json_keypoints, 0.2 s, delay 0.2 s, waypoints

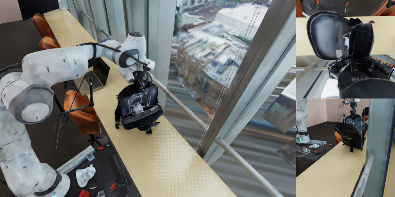R 611 198 393, 0 1 -100, -9 100 1, 10. Camera 345 -440 1036, 32 61 -72, 89 -46 0
{"arm": {"points": [611.4, 197.2, 513.2, 612.6, 182.9, 393.1, 610.0, 212.8, 393.2]}}

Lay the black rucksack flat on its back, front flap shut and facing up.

{"arm": {"points": [610.7, 130.9, 503.2, 611.6, 120.8, 383.2, 609.6, 140.7, 383.2]}}
